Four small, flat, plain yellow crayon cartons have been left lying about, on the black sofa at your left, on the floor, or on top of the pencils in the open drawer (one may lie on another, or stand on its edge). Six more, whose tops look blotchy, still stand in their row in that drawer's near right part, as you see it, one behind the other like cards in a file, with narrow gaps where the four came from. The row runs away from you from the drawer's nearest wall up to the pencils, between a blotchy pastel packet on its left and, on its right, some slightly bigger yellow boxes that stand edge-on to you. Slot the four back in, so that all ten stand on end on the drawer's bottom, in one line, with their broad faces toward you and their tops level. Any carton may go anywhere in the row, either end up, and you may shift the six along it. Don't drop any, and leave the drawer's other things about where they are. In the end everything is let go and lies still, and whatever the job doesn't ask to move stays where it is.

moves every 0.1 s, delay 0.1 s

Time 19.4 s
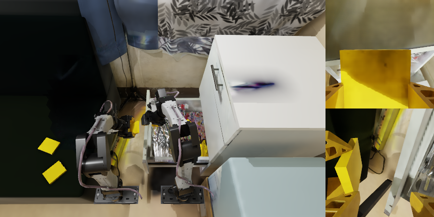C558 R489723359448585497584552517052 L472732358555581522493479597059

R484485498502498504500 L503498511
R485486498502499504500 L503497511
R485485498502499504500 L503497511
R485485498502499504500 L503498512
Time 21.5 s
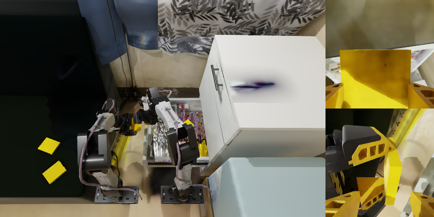C558 R478717360442581502579556524052 L474732361555580523492478597059

R501526494493501496500
R504526494492501496500
R505524494493501496500
R505524494493501496500
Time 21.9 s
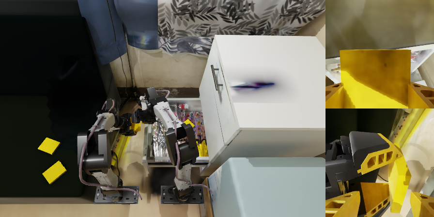C558 R477718361441581502579556524052 L474732361555581523492478597059

R505524494493501496500
R504522494494500496500
R503515495496500497500 L501498500
R502507497498500499460 L502498500
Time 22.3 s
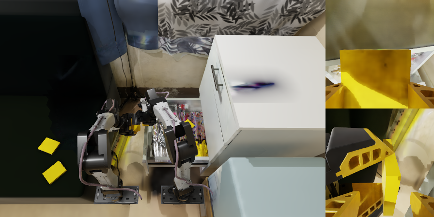C558 R478723359444583498581555520051 L473733361554581523492478597059

R501502498500500499460 L502498500
R500500500501500500470
R499498500501500501487
R500498500501499500488
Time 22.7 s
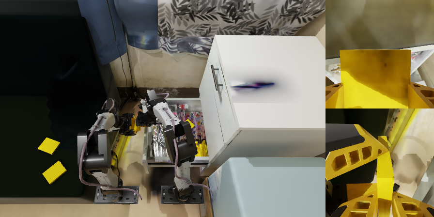C558 R478724359444583497581555519012 L474732361554581523492478597059

R500498500501499500489
R500498500501499500489
L501499500500500499532
L501499500500500499532
R499498500 L500500499500500499518
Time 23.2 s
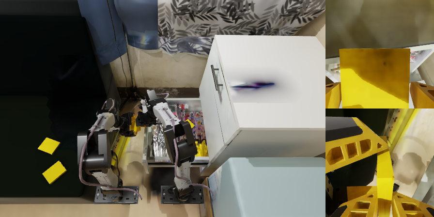C558 R478724359445583497581555519012 L474732361556580523492478597089

R500498501 L498501499
R500498501 L498502500
R500498501 L498502500
R509492501501501501490 L493493500502499502500
R518487500 L488484501503499502500
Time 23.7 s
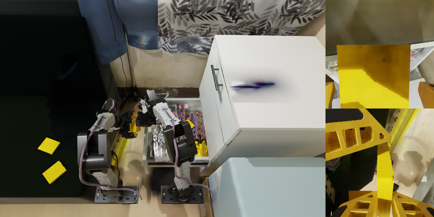C558 R478724359445583497581555520012 L475732361557579523492478597089

R530486497502499501490 L485476498503500502500
R540484497504497501490 L481470498504500501500
R530485498505497502490 L485477499505500501500
R530485500508491500490 L481484490503500501500
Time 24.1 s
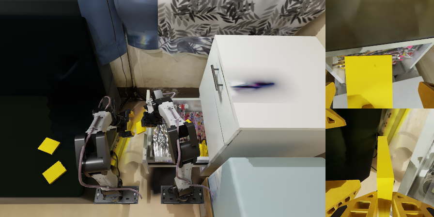C558 R489722358447584496582553520012 L470725361556579525491476597089

R533485500510486497490 L477490479500499502500
R530485504511487497490 L478491481
R526487508512486496490 L476495478499498504500
R524492506510485495490 L473502470494496506500
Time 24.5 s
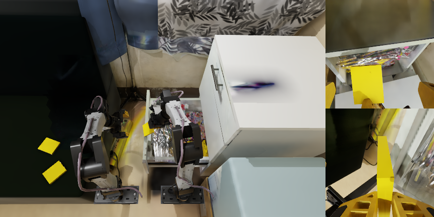C558 R497722355450586492581550531012 L464722357554580526490476597089

R525497503508485494490 L469505466492495507500
R530501503508484493490 L466506465491492511500
R533504501507482491490 L464506464490491513500
R527504503507485493490 L471506470491492512500
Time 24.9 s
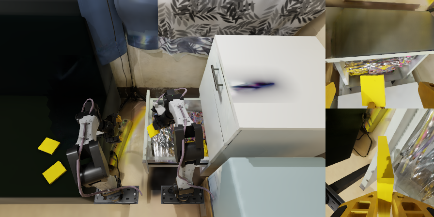C558 R505722353457589488577544546012 L454721348547585524483482597089

R528505503507484492490 L469505470490491512500
R531505501506483491490 L466506467488490513500
R528504501504486492490 L471505471489491511500
R530506501505485492490 L469504471489491513500
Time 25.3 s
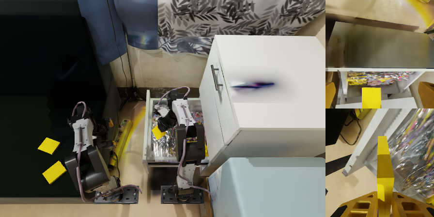C558 R512724352465593486571536560012 L445721341536591521475488596089

R532507499505483492490 L466503469488490513500
R528506499503486493490 L470502473490491512500
R530507496503485492490 L467500472490490513500
R533509495503484491490 L465498469489489514500
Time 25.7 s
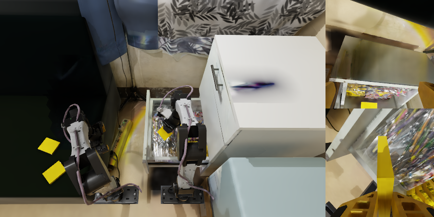C558 R520725352473595486563528572012 L437722335527595516467493594089

R530508494502486492490 L468498472490490512500
R532508494503485491490 L466496472489490513500
R533508494504483491490 L463495471488489514500
R530506495503486492490 L467495474490490513500
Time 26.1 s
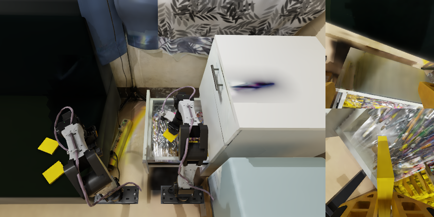C558 R528728350482597484553523582012 L427721327516598509458498591089

R531505496505485491490 L466495472489489514500
R533505497506483491490 L464494469488488514500
R530503496505486492490 L467494472489489513500
R532503496505485491490 L466493470489488514500
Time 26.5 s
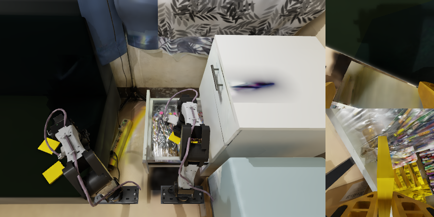C558 R536731348491598485541518590012 L418720321505600503450500586089

R533505496506484490490 L464493468487487514500
R529504496505486491490 L468494471488489512500
R530506495504485491490 L466493470487488513500
R532508496504483490490 L464495467486487513500
